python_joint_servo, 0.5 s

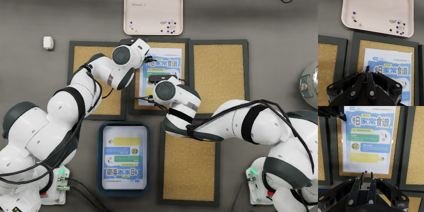R joints 38 28 17 -115 -14 143 64, 342 -22 73, 1 2 -100, 3 -100 -2, 26. L joints -46 41 7 -105 -13 161 -35, 550 75 27, 21 -17 -96, 7 -98 19, 0. Camera 209 -1 1267, 9 0 -100, 0 -100 0
right.servo_j([0.663, 0.496, 0.298, -2.010, -0.245, 2.494, 1.112])
right.gripper.move(0.026)
left.servo_j([-0.807, 0.719, 0.122, -1.833, -0.226, 2.807, -0.616])
left.gripper.move(0.000)

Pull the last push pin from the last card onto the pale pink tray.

right.servo_j([0.700, 0.571, 0.279, -1.954, -0.254, 2.487, 1.168])
left.servo_j([-0.807, 0.735, 0.120, -1.827, -0.227, 2.810, -0.616])
